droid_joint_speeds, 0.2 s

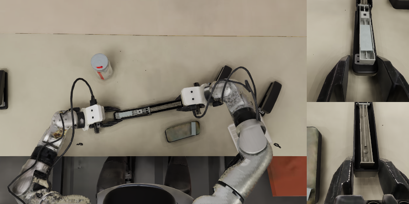R joints -76 -53 101 40 59 -31 66, 285 -107 30, -16 69 -71, 97 22 0, 26. L joints -18 51 -27 10 -29 -6 -56, 243 84 10, 19 -88 -43, -98 -22 1, 29. Camera 153 -2 855, 16 -3 -99, 3 -100 3

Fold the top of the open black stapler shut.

[-0.23, -0.20, 0.04, -0.43, -0.01, 0.27, -0.07, 0.74, 0.00, 0.00, 0.00, -0.01, 0.00, 0.04, 0.01, 1.00]
